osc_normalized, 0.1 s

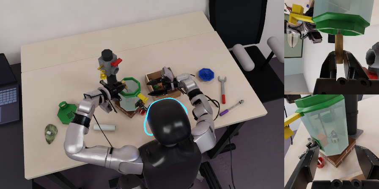R 354 -55 106, 15 97 -20, 96 -19 -21, 59. L 334 75 217, 46 -80 -39, 84 53 -11, 13. Camera -237 159 1067, 50 -15 -85, -29 -96 0

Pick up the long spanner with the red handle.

[0.000, 0.000, 0.000, 0.000, 0.000, 0.000, -0.33, 0.000, 0.000, 0.000, 0.000, 0.000, 0.000, 1.00]
